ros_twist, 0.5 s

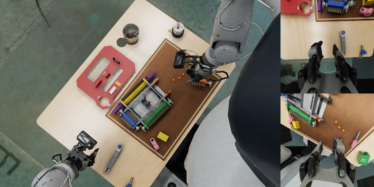R 197 -218 114, 12 40 -91, 34 -88 -34, 33. L 349 260 123, -1 -57 -82, -100 0 0, 30. Camera 224 105 1109, 10 -14 -98, -80 -60 0

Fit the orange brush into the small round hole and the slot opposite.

right_twist: {linear: {x: -0.041, y: -0.095, z: -0.024}, angular: {x: 0.09, y: -0.01, z: 0.14}}
right_gripper: {position: 0.034}
left_twist: {linear: {x: 0.000, y: 0.000, z: 0.000}, angular: {x: 0.00, y: 0.00, z: 0.00}}
left_gripper: {position: 0.030}
